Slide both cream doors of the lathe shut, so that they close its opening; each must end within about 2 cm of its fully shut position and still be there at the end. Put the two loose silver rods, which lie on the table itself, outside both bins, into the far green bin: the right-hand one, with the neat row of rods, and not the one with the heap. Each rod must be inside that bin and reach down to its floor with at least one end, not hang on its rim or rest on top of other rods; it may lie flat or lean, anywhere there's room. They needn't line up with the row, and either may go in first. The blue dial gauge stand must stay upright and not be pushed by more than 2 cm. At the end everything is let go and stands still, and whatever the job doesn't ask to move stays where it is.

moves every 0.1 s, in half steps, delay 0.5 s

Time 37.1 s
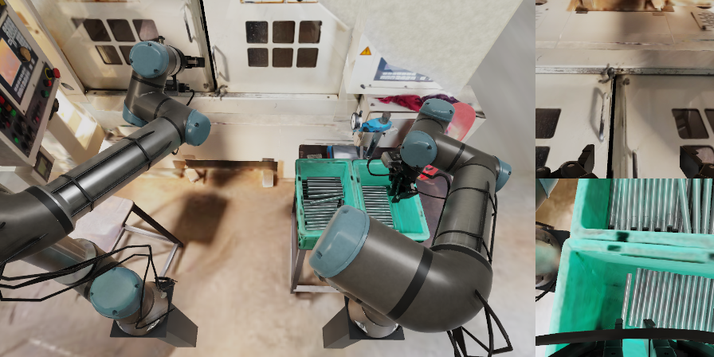C557 R605718373493597477482521596024 L439663459499562578400500500088

R609632543508436527505
R566664535509458521500
R532682526509476515500
R507676518509488513500
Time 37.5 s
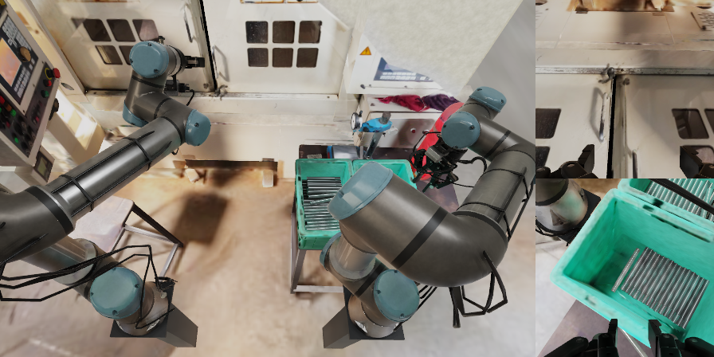C557 R626713380482597481443505582036 L439663459499562578400500500088

R491662515509494511500
R483632511507498509500
R479606509508498507500
R484572505506500504500
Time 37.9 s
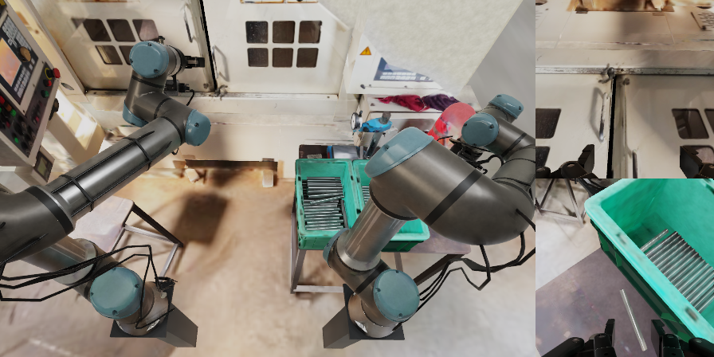C557 R641730386475595479421493561041 L439663459499562578400500500088

R488544503
R494524502
R496512500
R498506500
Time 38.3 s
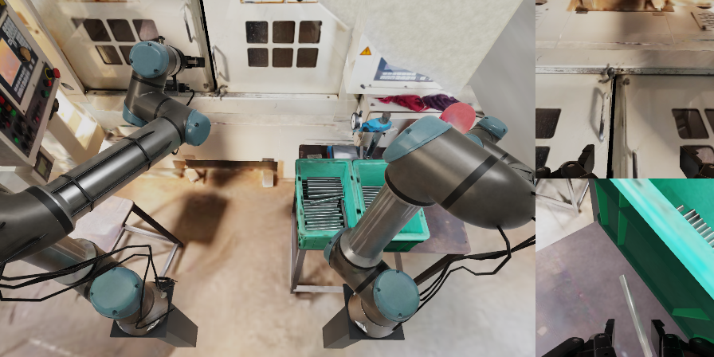C557 R641746388472594482420488559041 L439663459499562578400500500088

hold
hold
hold
R500508500
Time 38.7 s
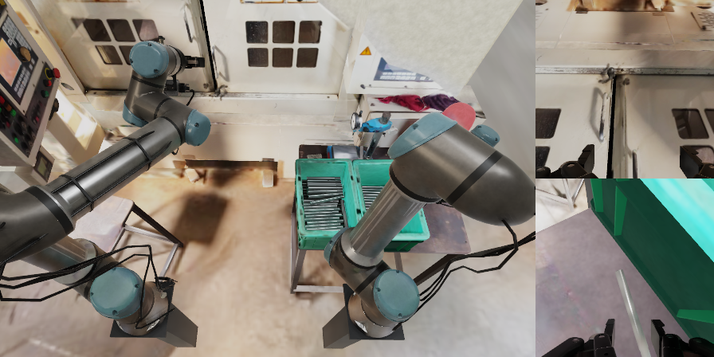C557 R639753389471594484420486559041 L439663459499562578400500500088

R500512500
R500518500
R500518502
R500518502
R500518502
R500516502
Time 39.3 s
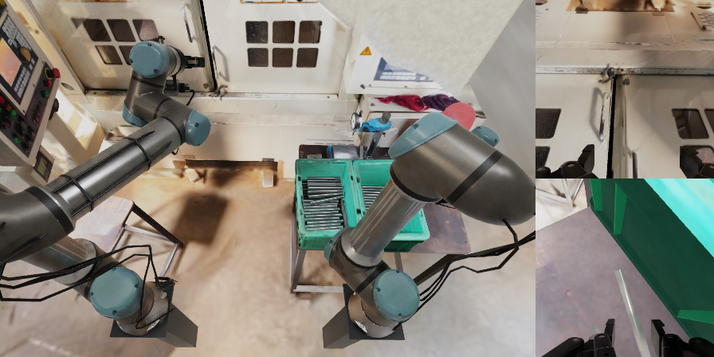C557 R639754389471594484420486559041 L439663459499562578400500500088

R500516500
R498514500
R498512500
R498510500
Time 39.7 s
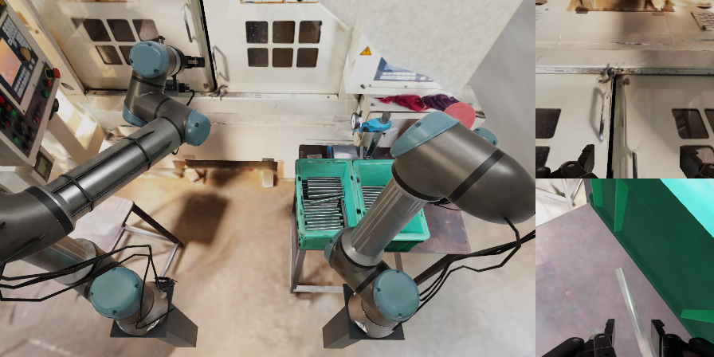C557 R639756389471594484420485559041 L439663459499562578400500500088

R500510502
R500508502
R500508502
R500508502
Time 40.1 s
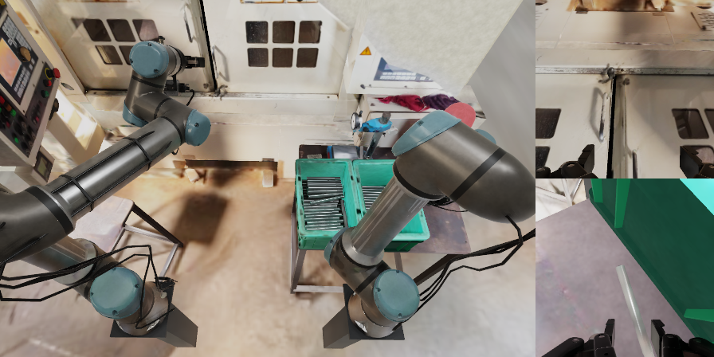C557 R639758389471594484420485559041 L439663459499562578400500500088

R500510502
R500500500
hold
R500498500
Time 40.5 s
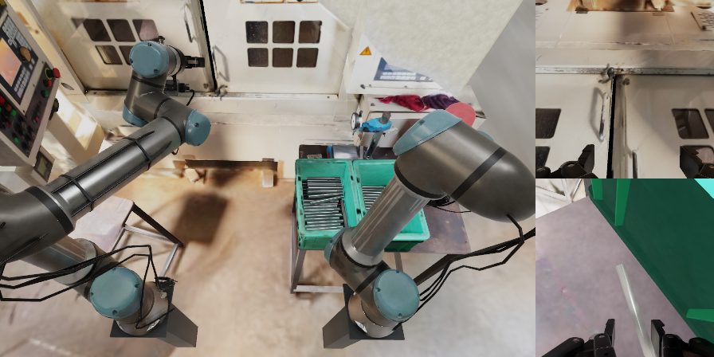C557 R639759389471594484420485559041 L439663459499562578400500500088

R500496500
R498494498
R498494498
R498494500500500500460
R498496502502498498460
R498496502502498498460
R500498502
R500498502500498498476
R500498502500500500490
R500498502500500500490
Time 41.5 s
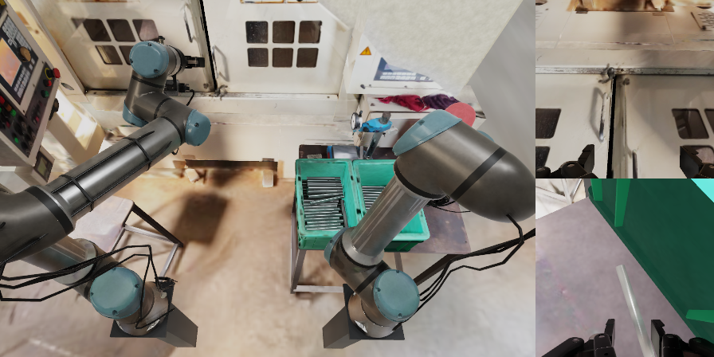C557 R639759389471594484420485559041 L439663459499562578400500500088

R500498502500500500490
hold
hold
hold
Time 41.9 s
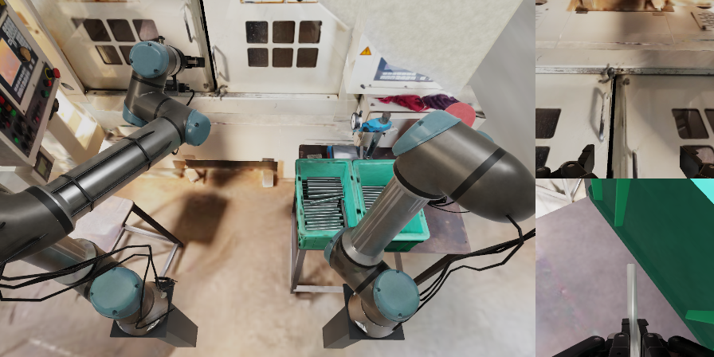C557 R639759389471594484420485558011 L439663459499562578400500500088

R502494502
R502490500
R504482500
R506474498
R510466499
R512460497
R510466499
R508476499
R506486498
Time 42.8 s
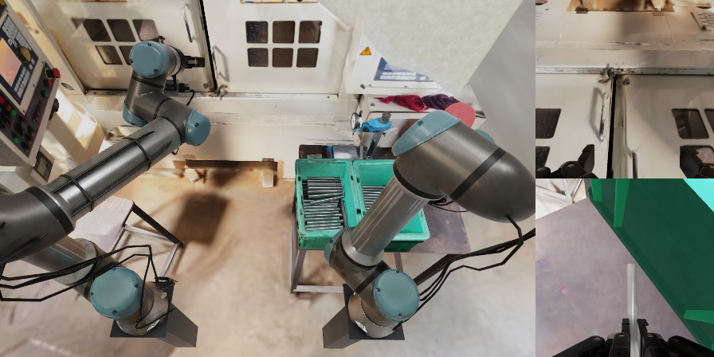C557 R639758389471594484420485558011 L439663459499562578400500500088

R504492498
R502494498
R502496498
hold
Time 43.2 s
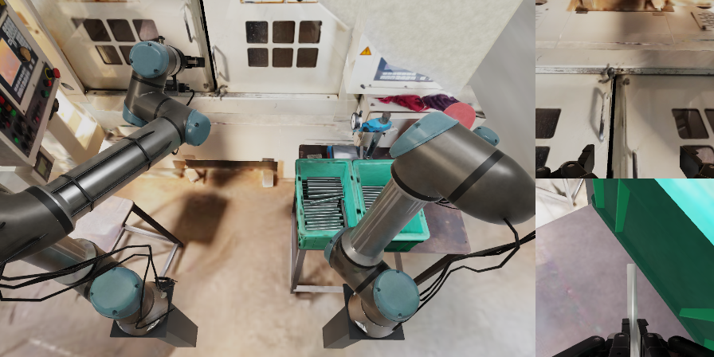C557 R640754389471594484420485558011 L439663459499562578400500500088

hold
hold
hold
R508476495496500496490
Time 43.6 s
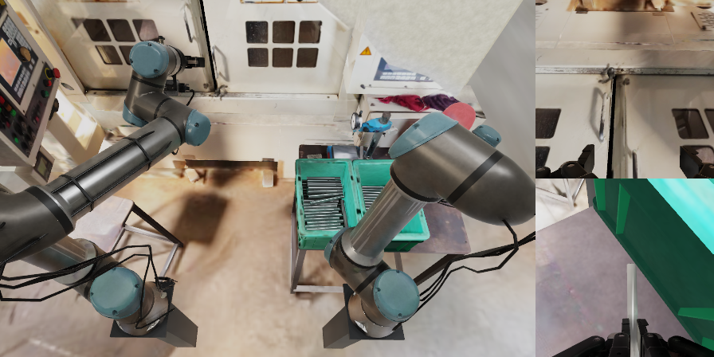C557 R640753389471594484420485558011 L439663459499562578400500500088

R515452487492500493490
R528408476485500489490
R538372465479500485490
R541338455473504480490
R540316449469508478490
R501322448478530476490
R461336451488550475490
R416376460492566473490
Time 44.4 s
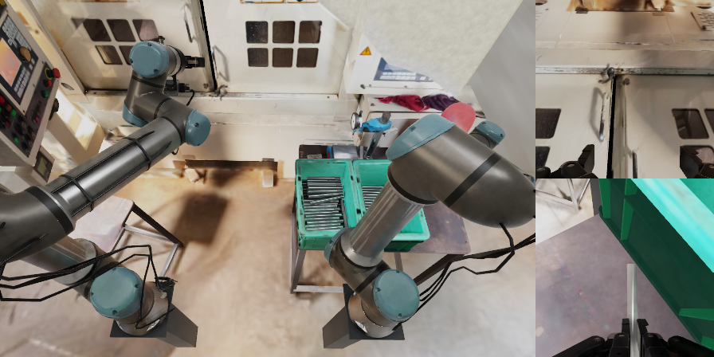C557 R642747387473595481420489559011 L439663459499562578400500500088

R386410468492578473490
R365444475484584467490
R353466478474588462490
R347478480467590458490
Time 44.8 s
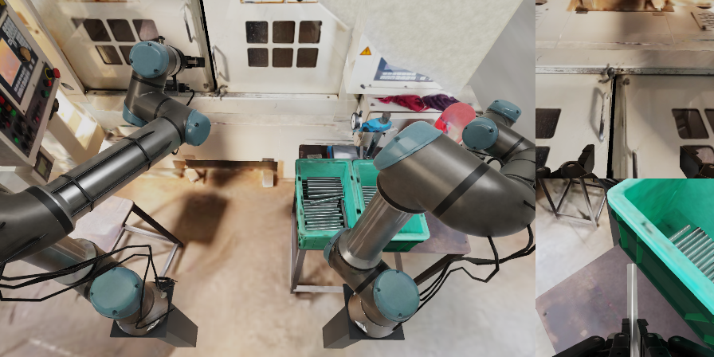C557 R646727381481594472422503563011 L439663459499562578400500500088

R345486480463592455490
R354518470463588457490
R360550459463584457490
R397592449472562468490
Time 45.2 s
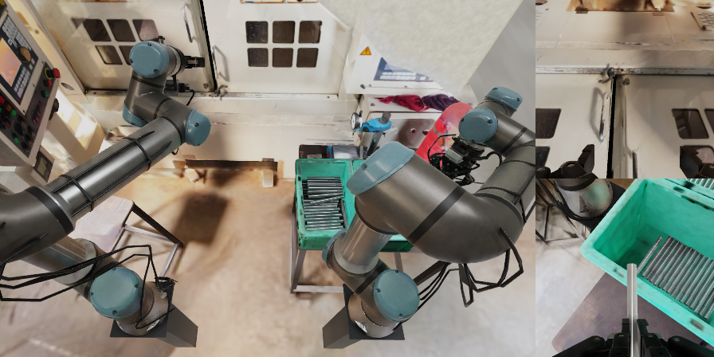C557 R634714377484595473446514583011 L439663459499562578400500500088

R430624441479542479490
R460646437489524487490
R480660435494512494490
R490658437496506498490
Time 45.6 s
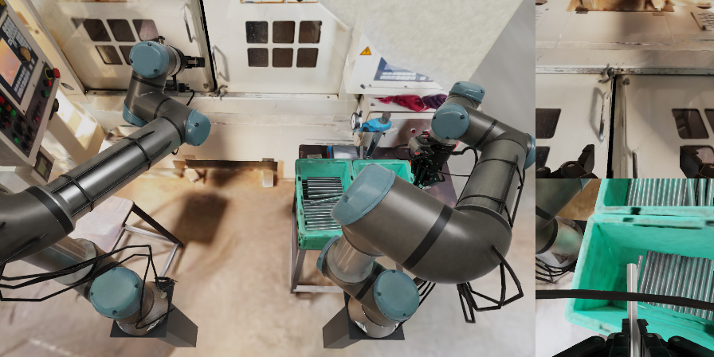C557 R614713374489592463489536593011 L439663459499562578400500500088

R496654440
R497628450
R499604458
R498580466
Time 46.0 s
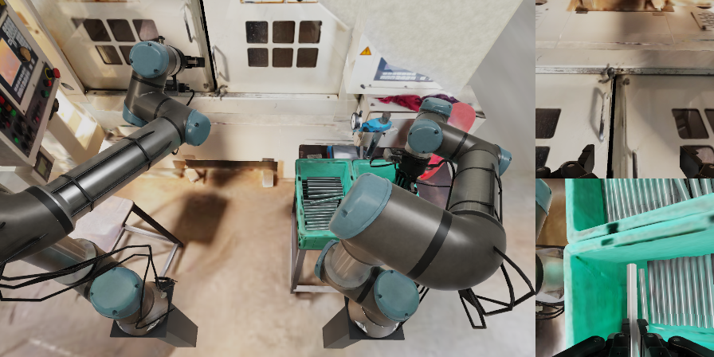C557 R606728368490590458508543590011 L439663459499562578400500500088

R500564472
R499544480
R499528486
R499516492
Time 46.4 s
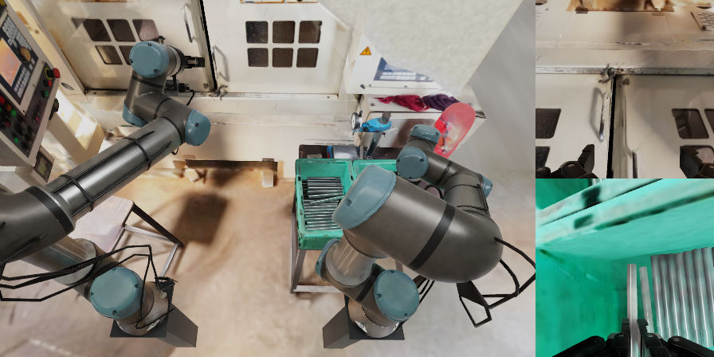C557 R606744362490590457510543590011 L439663459499562578400500500088

R498508494
R498506496
R498504498
hold
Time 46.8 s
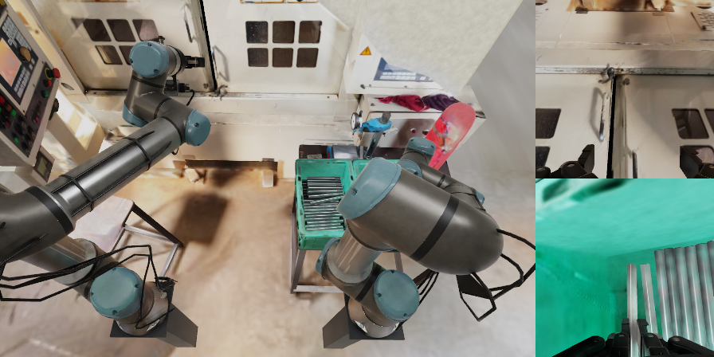C557 R606752358490590457510544589011 L439663459499562578400500500088

hold
R498504500500500500514
R498508500500500500513
R498504500500500500513
